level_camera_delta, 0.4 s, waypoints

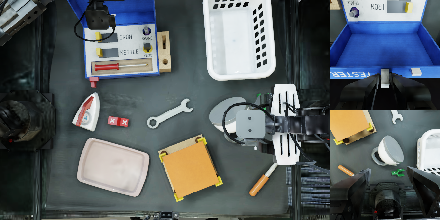R 205 578 -6, -25 97 0, -1 0 100, 64. L -158 637 357, -3 94 33, -100 -1 -6, 14. Camera 857, -1 100 4, 100 1 0

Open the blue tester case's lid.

R500500500500500500500 L501495503501501499493
